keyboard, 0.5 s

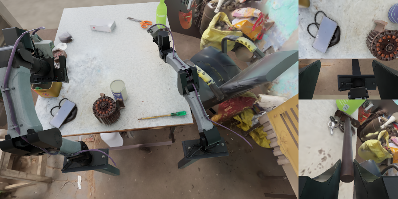R 87 762 910, -6 21 98, 79 -59 17, 20. L -403 539 396, -6 86 50, 100 3 7, 87. Camera 861, -1 87 49, 100 2 0

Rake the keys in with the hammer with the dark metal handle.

R> d2 f5 s6 k2 e3 j14 x20
